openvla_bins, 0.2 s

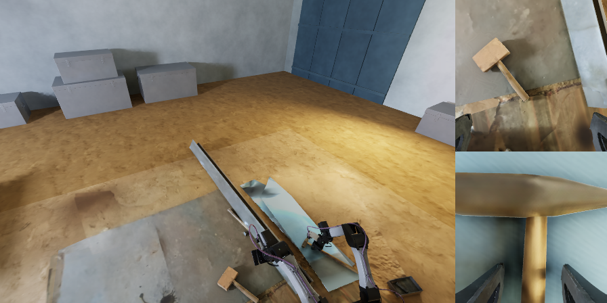R 635 698 1634, -29 66 70, 60 -44 66, 45. L 186 541 1151, -11 48 87, 96 -16 21, 90. Camera 1552, 0 -83 -56

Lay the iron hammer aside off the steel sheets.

128 129 127 128 128 128 0 128 128 128 128 128 128 255
